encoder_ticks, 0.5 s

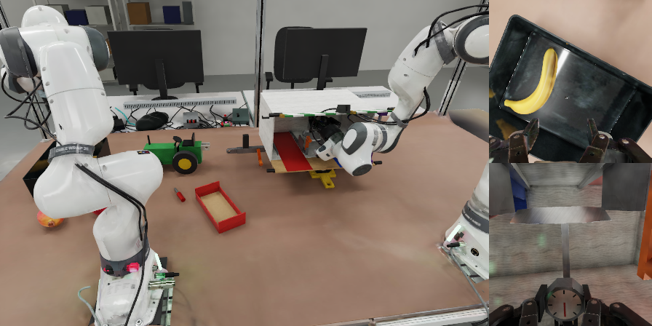R joints 45 19 2 -140 -141 95 -13, 542 -164 251, 97 16 18, -16 99 -1, 43. L joints 24 27 6 -92 -3 123 91, 592 874 189, 1 1 -100, -86 -52 -1, 59. Camera -546 287 723, 84 -11 -53, -13 -99 1
2564,2261,2072,460,439,3129,1898,43,2317,2361,2122,1000,2009,3442,3089,59

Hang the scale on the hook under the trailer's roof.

2565,2274,2072,465,438,3124,1902,2,2317,2361,2122,1000,2009,3442,3089,60
